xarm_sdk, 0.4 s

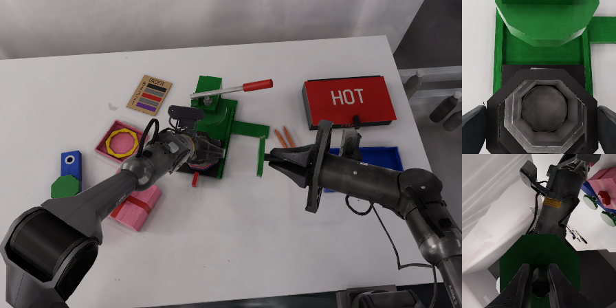R 249 -98 290, 44 87 -24, -63 11 -77, 12. L 385 58 87, 47 -16 -87, -26 -97 3, 81. Camera -3 0 860, 42 -3 -91, -7 -100 0
right.set_servo_cartesian([248.8, -98.3, 289.8, -107.3, 36.5, -37.4])
right.set_gripper_position(95)
left.set_servo_cartesian([385.0, 58.0, 87.1, 177.8, -29.8, -13.9])
left.set_gripper_position(658)

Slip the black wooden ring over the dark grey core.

right.set_gripper_position(0)
left.set_servo_cartesian([387.5, 51.2, 83.4, 177.7, -31.1, -15.1])
left.set_gripper_position(565)
